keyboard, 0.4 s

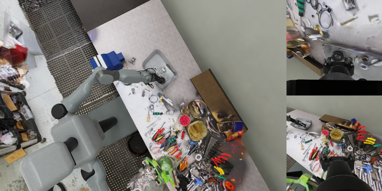R 322 1065 -481, 32 82 47, 84 -2 -55, 89. L 191 1285 246, 59 81 2, -59 41 69, 69. Camera 1325, 0 100 7, 100 0 0

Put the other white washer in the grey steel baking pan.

L> a1 f3 z13
